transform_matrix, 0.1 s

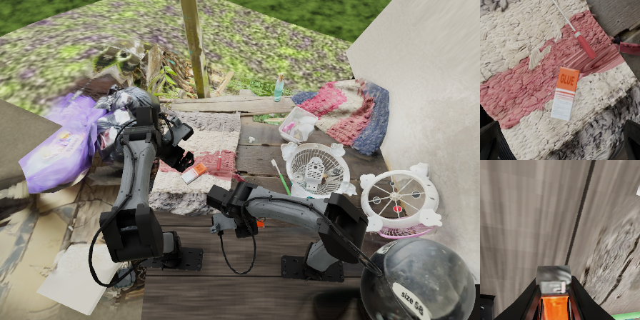R 102 -3 88, 4 -8 -100, 97 25 1, 22. L 296 231 189, 39 -29 -88, -55 -84 3, 97. Camera -161 16 957, 51 2 -86, 7 -100 2
right matrix: -0.244 0.969 0.036 0.102 0.966 0.246 -0.082 -0.003 -0.088 0.015 -0.996 0.088; gripper: 0.022
left matrix: 0.739 -0.549 0.391 0.296 -0.470 -0.835 -0.285 0.231 0.483 0.027 -0.875 0.189; gripper: 0.097

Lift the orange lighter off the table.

right matrix: -0.243 0.970 0.032 0.100 0.964 0.245 -0.107 -0.008 -0.111 0.005 -0.994 0.089; gripper: 0.019
left matrix: 0.739 -0.549 0.391 0.296 -0.470 -0.835 -0.285 0.231 0.484 0.027 -0.875 0.190; gripper: 0.098
